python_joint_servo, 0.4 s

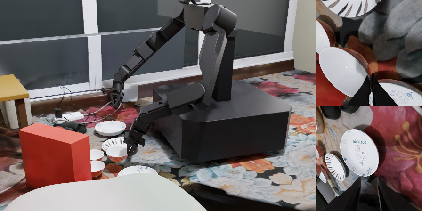R joints -27 49 62 -61 -114 -6 37, 509 -359 131, 27 45 -85, -43 -74 -52, 29. L joints 28 -24 -52 61 -38 -42 -13, 557 190 82, 38 -13 -92, -87 29 -40, 3. Torso joints 328. Base. Camera 884 1716 895, -28 -90 -34, -95 30 0
right.servo_j([-0.469, 0.857, 1.075, -1.061, -1.996, -0.109, 0.647])
right.gripper.move(0.029)
left.servo_j([0.482, -0.410, -0.915, 1.058, -0.664, -0.738, -0.218])
left.gripper.move(0.003)
torso.move(0.328)
base.move(0.000, 0.000, 0.000)

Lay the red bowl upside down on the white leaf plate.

right.servo_j([-0.458, 0.857, 1.072, -1.062, -1.991, -0.111, 0.650])
right.gripper.move(0.030)
left.servo_j([0.482, -0.426, -0.901, 1.113, -0.643, -0.775, -0.246])
left.gripper.move(0.000)
